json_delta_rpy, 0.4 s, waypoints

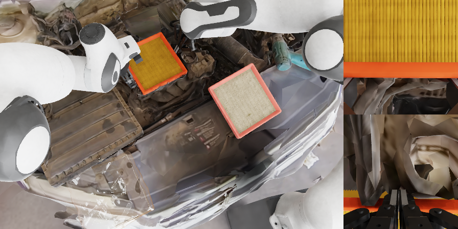R 671 -140 62, 4 36 -93, -94 -31 -16, 1. L 602 71 47, 20 -16 -97, -94 -32 -14, 85. Camera 39 16 896, 39 -8 -92, -20 -98 0

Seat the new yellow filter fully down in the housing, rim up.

{"right": {"position": {"x": 3.2, "y": -10.9, "z": 12.4}, "rotation": {"roll": 0.1, "pitch": 0.0, "yaw": 0.1}, "grip": 0.00}, "left": {"position": {"x": -4.3, "y": 12.1, "z": 8.0}, "rotation": {"roll": 0.0, "pitch": 0.0, "yaw": 0.2}}}
